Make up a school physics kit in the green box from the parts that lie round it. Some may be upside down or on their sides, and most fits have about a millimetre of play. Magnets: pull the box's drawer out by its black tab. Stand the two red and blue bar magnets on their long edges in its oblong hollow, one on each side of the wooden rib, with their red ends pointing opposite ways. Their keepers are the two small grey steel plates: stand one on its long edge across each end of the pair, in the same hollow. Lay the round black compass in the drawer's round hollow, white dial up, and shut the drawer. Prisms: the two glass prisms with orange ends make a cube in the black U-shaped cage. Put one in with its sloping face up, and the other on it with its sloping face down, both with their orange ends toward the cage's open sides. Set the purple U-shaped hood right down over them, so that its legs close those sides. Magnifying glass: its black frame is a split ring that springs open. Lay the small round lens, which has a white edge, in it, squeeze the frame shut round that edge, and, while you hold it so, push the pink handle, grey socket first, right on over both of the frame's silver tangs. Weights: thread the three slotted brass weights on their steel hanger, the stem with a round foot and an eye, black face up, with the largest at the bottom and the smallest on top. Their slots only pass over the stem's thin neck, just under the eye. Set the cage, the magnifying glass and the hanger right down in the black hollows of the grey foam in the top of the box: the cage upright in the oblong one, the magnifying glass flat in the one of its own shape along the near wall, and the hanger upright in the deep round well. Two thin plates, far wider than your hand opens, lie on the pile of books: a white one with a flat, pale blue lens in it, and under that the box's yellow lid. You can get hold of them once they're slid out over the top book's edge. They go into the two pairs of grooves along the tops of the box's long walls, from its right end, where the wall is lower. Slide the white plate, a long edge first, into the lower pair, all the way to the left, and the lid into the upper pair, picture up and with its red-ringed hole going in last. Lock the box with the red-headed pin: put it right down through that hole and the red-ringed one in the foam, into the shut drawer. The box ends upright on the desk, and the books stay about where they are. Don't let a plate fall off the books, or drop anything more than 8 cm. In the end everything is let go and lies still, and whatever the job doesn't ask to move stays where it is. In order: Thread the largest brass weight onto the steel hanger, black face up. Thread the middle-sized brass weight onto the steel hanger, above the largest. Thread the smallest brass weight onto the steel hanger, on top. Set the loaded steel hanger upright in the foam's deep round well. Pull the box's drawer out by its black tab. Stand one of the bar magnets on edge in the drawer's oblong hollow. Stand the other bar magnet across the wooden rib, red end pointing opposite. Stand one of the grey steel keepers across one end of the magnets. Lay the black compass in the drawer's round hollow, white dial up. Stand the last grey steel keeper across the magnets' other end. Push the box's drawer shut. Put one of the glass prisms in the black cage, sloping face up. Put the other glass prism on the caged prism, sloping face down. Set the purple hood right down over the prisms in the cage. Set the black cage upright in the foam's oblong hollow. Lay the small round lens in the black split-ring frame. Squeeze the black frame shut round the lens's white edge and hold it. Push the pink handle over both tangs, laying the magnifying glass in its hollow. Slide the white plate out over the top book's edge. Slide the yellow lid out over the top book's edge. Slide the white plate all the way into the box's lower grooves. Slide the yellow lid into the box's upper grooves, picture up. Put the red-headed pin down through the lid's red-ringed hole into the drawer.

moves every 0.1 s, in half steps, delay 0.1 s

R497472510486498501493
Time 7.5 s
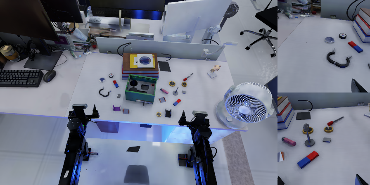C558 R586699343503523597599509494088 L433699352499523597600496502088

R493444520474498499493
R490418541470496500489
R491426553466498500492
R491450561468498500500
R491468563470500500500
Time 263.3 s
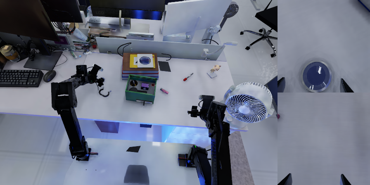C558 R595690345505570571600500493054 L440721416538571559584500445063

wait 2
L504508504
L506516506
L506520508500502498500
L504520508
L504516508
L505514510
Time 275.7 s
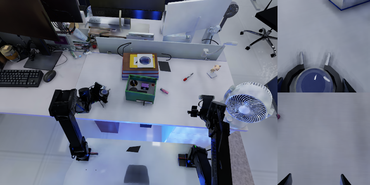C558 R595690345505570571600499493054 L450727392544550575586500449065

L504502508500500500493
L502502506500500500491
L502500506500500500493
L502500504498500500488
L502502502498500500491
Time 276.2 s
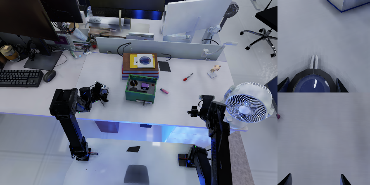C558 R595690345505570571600499493054 L451727394544550575586500449052

L500502500498500500492
L500500500500500500492
L500502500500500500492
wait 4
R485512521496486498494
R468526544490472497494
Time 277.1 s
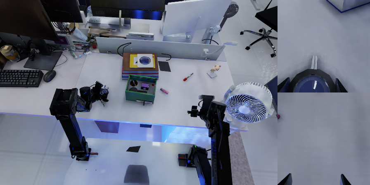C558 R595691345505571570600499494053 L451727394544550575586500449051

R474518537494476496500
R472512540496476494500
R465516550494470492500
R472514543494476494500
R472514543494476494494
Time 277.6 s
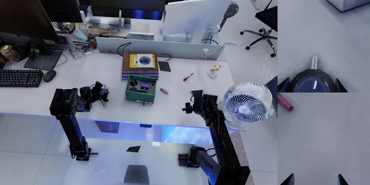C558 R587698355493578562599497515049 L451727394544550575586500449051

R465518552492470494494
R468518540494474496500
R468516540494472496493
R463520550492468494493
R468518540494474496500
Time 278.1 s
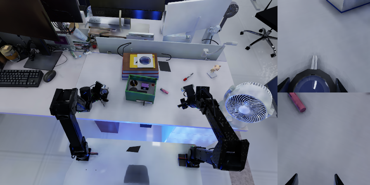C558 R580704365485583554594495535039 L451727394544550575586500449051

R468518540492474496495
R462520548490468495495
R468518536492474496500
R468522532490472497500
R462526542488468497500
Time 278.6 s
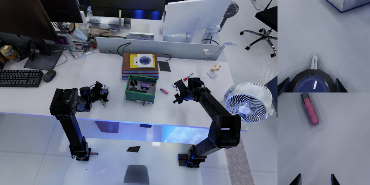C558 R573709375478587543584494554033 L451727394544550575586500449051

R468522534490474497500
R469518526490476497500
R471516530490476497500
R471520528490476499500
R479514515490482499500
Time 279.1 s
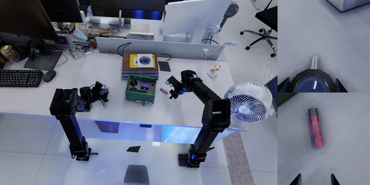C558 R566715385474591532571496570033 L451727394544550575586500449051

R483508511492484500500
R483506511494486500500
R484508509494488500500
R486506505494490500500
R488504505494490500500
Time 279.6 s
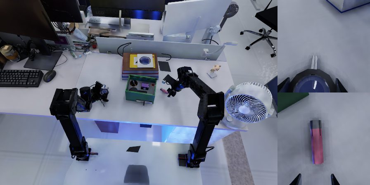C558 R563718389473593525564498577033 L451727394544550575586500449051

R488504505494490500500
R486506505494490500500
R488506503494492500500
R492502498496494502500
R494498494
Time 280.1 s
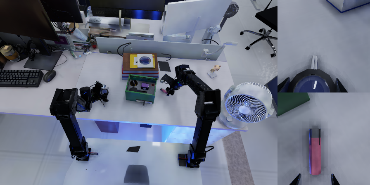C558 R561720392473594521559499581033 L451727394544550575586500449051

R496496494
R496496494
R496496494
R496496494
R498496498
hold
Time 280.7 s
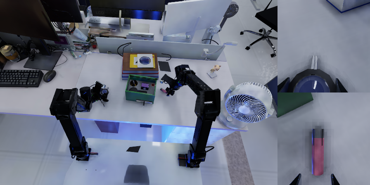C558 R561720391472594520558501581033 L451727394544550575586500449051

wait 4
R498512502
R496520502
R494524504
R494522502
R494520502
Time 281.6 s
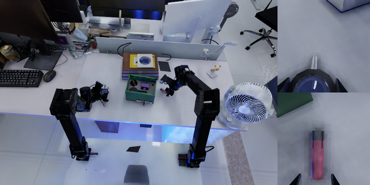C558 R560722392471594520558501582033 L451727394544550575586500449051

R496520502
R496520502
R496520504
R498516502
R498510500
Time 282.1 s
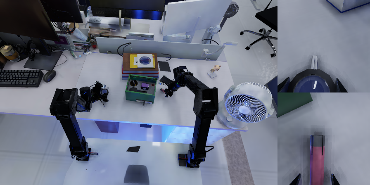C558 R559725392471594520557501582033 L451727394544550575586500449051

R500506500
R500506500
R500506500
R500506500500502500476
R500504500500500500476
R500502500500500500488
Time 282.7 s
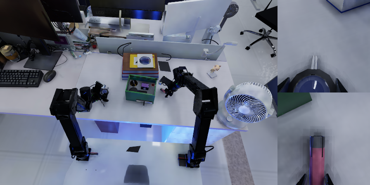C558 R559726392471594520558501582018 L451727394544550575586500449051

R500502500500500498494
R500502500500500498494
R502502500500500500494
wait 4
R497470486500498500490 L511478489500506500490
R497442474500496500490 L523454479500514500490
R494428456500492500490 L536456468500524500490
R489432448502488500490 L544468468504530500490
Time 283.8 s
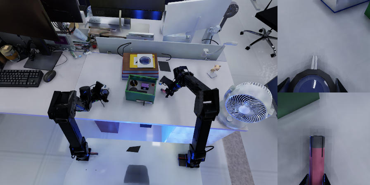C558 R559721389471594519557501582015 L453723391547552571584499445051

R487446443500488500490 L544482466504532500490
R485450441500488500490 L544480466506532500490
R481448439500486502490 L546476468508532500490
R481450441500486502490 L546478468508532500490
R475456439500484502490 L546478466508532500490
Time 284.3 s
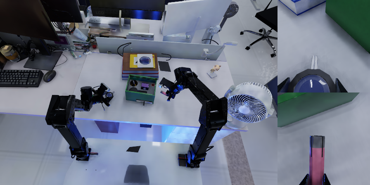C558 R556709376470594517549500587015 L463721382562553558569498428051

R471460435500482502490 L546478466508532500490
R469464438500482502490 L544476466506530498490
R463470440500480502490 L544478466506532498490
R455476438500478502490 L546476468508532498490
R455480440500478502490 L544476468508532498490
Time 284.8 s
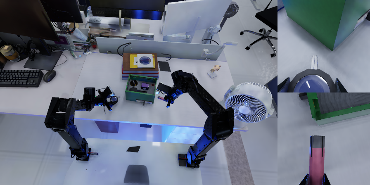C558 R548702362468594512537500593015 L472719373574553542551498414051

R451492446500478502490 L544474468508532498490
R443504453500476502490 L546474466508532496490
R444510459500478502490 L544476466506530496490
R445522477502480502490 L544476466506532496490
R443536489504482502490 L546474466506532496490
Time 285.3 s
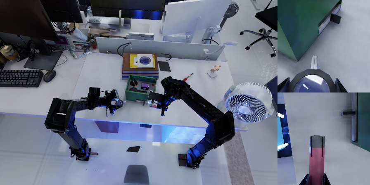C558 R536703350466594505519502598015 L482717364581553524530498405051

R446542495504484502490 L544476466506532496490
R450532501502488502490 L544478464506532496490
R454520506502492502490 L542478464506530496490
R460512506 L538480466504528494490
R472504507504498502490 L527482479504520494490
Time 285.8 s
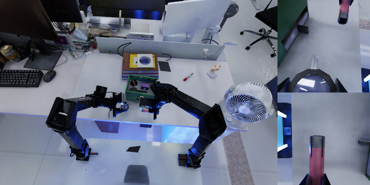C558 R524712348466594501507502600015 L491714355585553505508498400051

R486498507 L525482487504514494490
R494494506 L526484491504512494490
R496492504 L526484493504510494490
R498492504 L522484493504508494490
R498496502 L520484495504508494490
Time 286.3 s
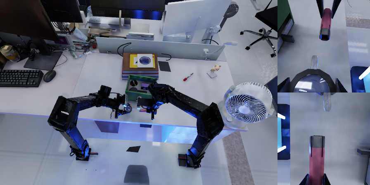C558 R522713349465594502506501600015 L496714352585553498498498400051

L520484497504506494490
L520484495504506494490
L518486497504506494490
L512486501504504494490
L508486506504502494490
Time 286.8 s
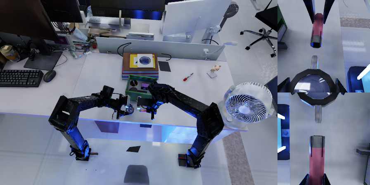C558 R522712349465594502507501600015 L499713350585553494494499400051

L506486506504502494490
L506486504504502494490
L506486504504502494490
L506486504504502494490
L506488504504502496490
L504490502
L502494500
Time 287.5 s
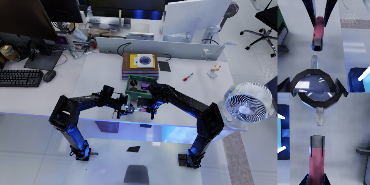C558 R522712349465594502507500600015 L499712350586551494494500400051

hold
hold
hold
R496498502496498496490
R492498506492496494490
R496504502492496494490
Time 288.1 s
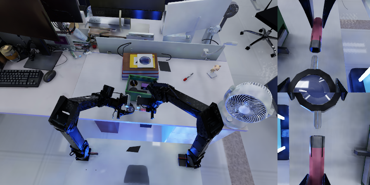C558 R520711351466594501506501600015 L500712350586551494493500400051

R504510494494496496490
R504506492
R502506494
R502506494
R502506494
R502506496
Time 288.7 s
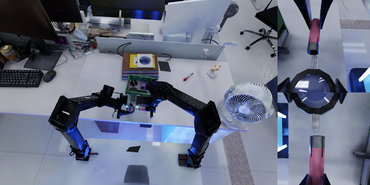C558 R521711351467594499505502600015 L500712350586551494493500400051

R502504496
R500502496
hold
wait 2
R500500500498500498490
R500498498496500496490
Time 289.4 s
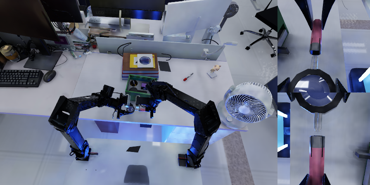C558 R521712350468595498504504600015 L500712350586551494493500400051

hold
hold
R494498502
R488498503
R488500501
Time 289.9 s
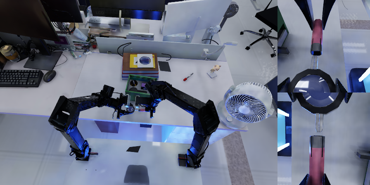C558 R520712350468595497504505600015 L500712350586551494493500400051

R488502501
R488500503
R488500503
R486500501
R482500501
